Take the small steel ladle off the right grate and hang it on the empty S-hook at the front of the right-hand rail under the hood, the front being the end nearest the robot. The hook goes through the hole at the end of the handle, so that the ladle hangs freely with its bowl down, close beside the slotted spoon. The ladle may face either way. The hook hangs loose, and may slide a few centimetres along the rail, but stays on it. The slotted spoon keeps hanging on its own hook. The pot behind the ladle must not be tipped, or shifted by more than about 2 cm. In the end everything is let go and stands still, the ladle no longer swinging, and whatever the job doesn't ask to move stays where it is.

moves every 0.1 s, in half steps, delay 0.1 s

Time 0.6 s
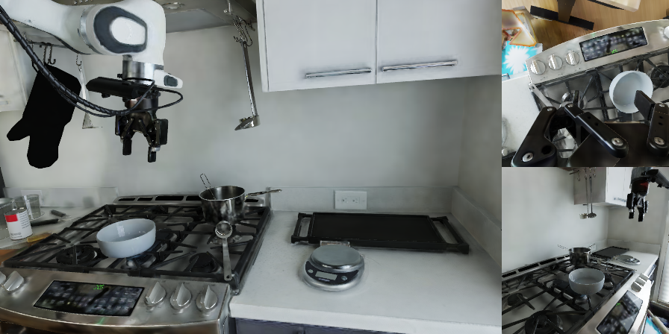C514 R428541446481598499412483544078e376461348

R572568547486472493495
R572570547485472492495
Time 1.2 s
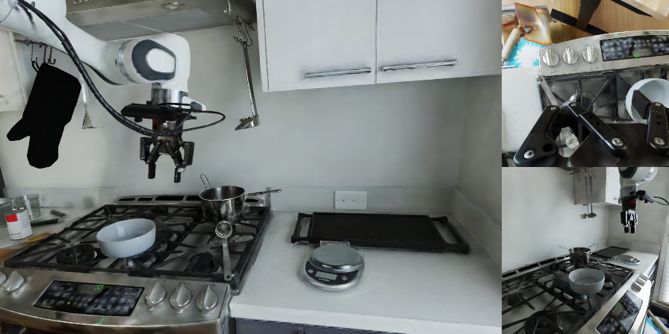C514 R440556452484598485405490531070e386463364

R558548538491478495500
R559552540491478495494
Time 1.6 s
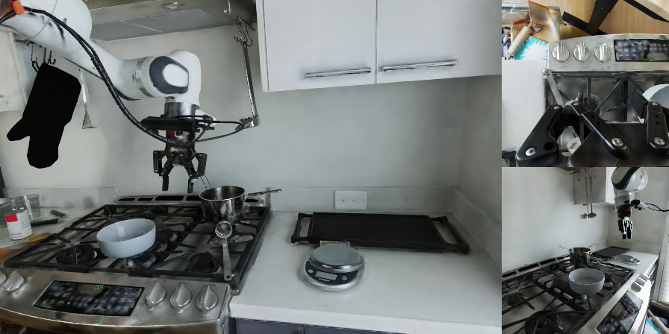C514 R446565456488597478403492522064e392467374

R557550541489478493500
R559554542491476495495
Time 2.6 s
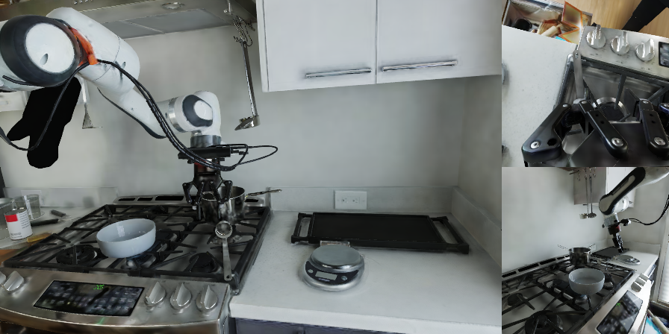C514 R463589465499593462400498497051e405482395

R546560530493484495494
R544560528493486495500
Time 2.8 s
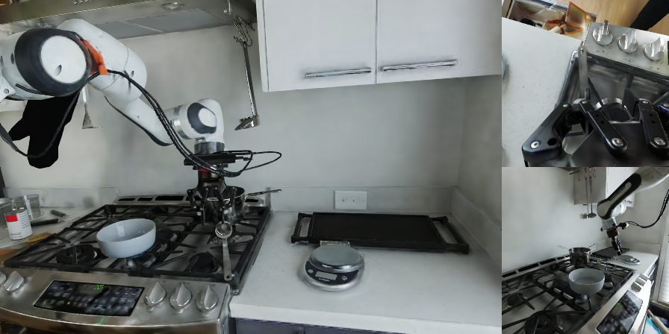C514 R465593467501592460400498494048e407486399

R537544526496488495500
R532540523497490497495
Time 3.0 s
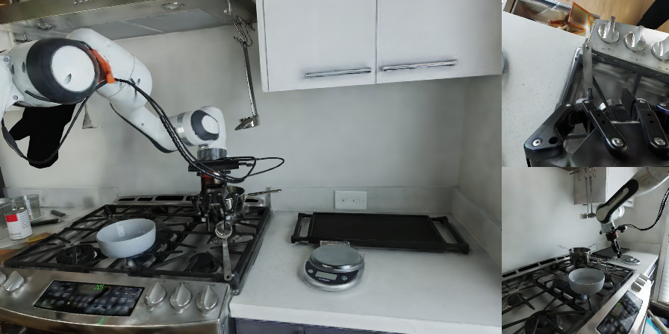C514 R467598467502591458400498491045e408489401

R527534520499492496495
R524530516502492496500
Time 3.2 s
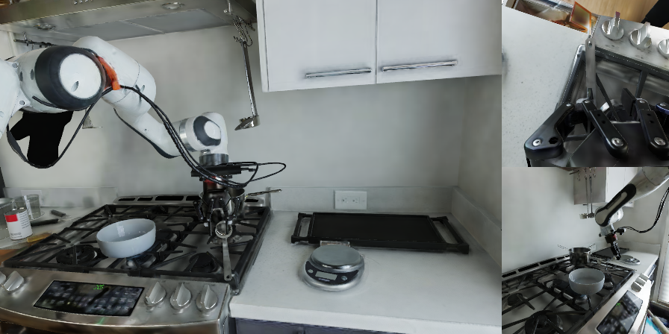C514 R468602468502590457400498490042e409492403

R523526515502494496500
R521520513502494496500
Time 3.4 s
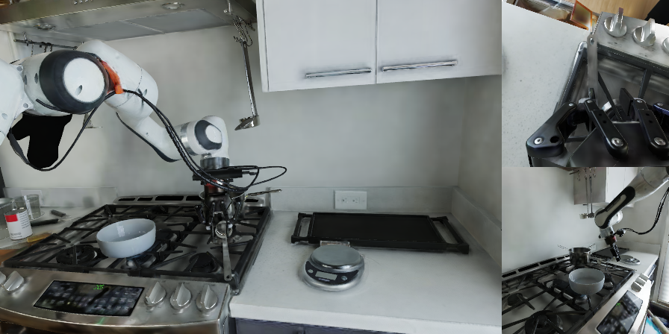C514 R468605469503590458401498490040e410493404

R522516511499494496500
R522514511499494496495
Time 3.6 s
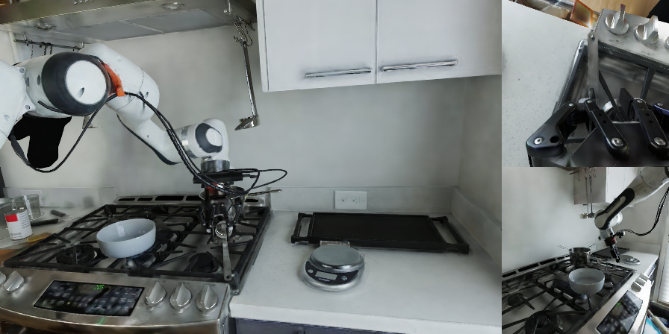C514 R468606469503590458401498489040e410494405

R520516512502494496495
R520516512502494496495
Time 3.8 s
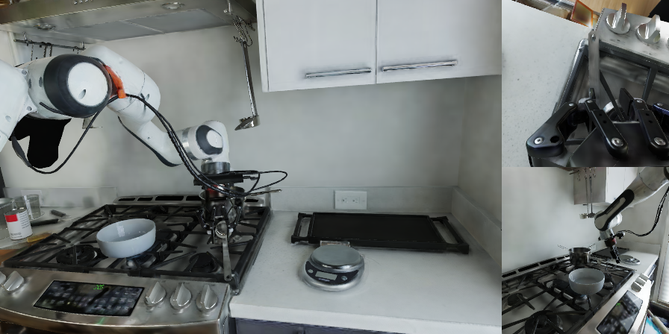C514 R468608469503590457401498489037e411495405

R519512510502496496500
R518506509502496496500
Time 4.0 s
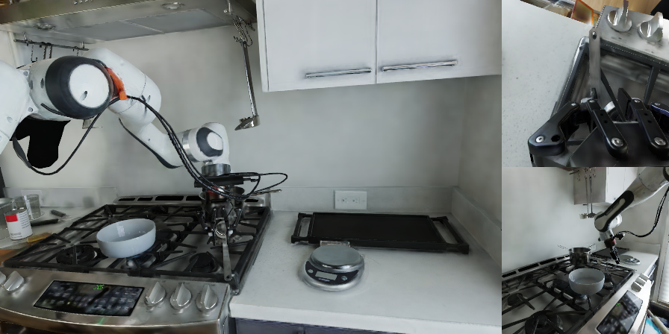C514 R468609469503590457401498489035e411496405

R520500509502496496500
R520498509502496496500
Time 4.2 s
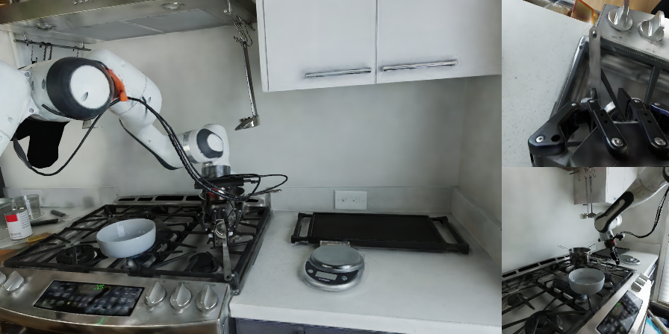C514 R468610469503590457401498489034e411496406

R519496507502496496500
R518496509502496496500
R518496509502496496500
R518496509502496496500
R518496509502496496500
R518496509502496496500
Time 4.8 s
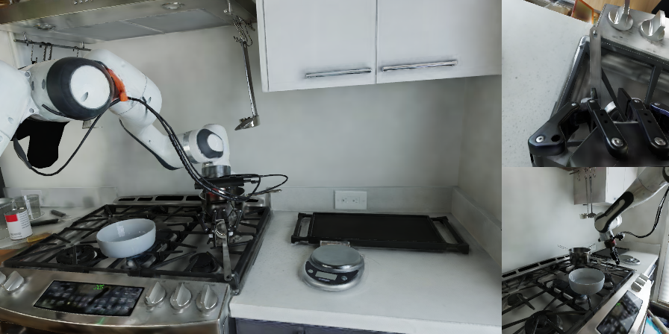C514 R469610469503591458401498489034e411496406

R516498507
R511498504
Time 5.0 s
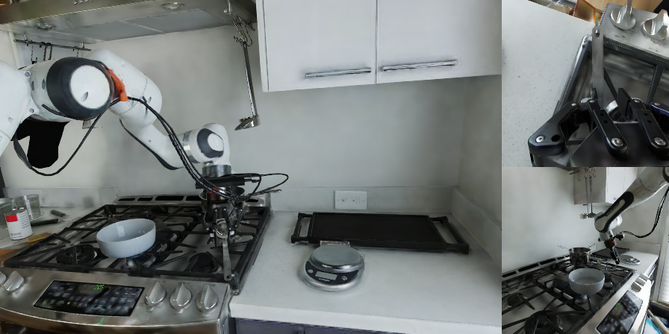C514 R470610470504591458401499488034e411496406

R505500503
R503502503
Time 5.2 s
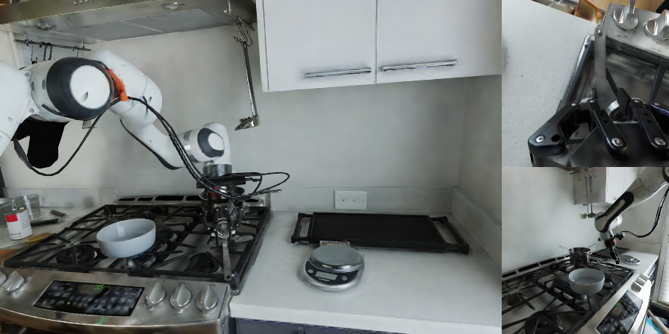C514 R470609470505591458401500488034e411496406

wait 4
R503506500
R503512500
R503512500
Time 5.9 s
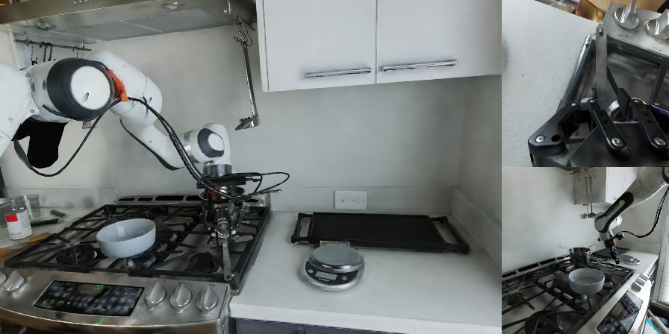C514 R471610470505591458401500487034e411496406

R502514499
R502516499
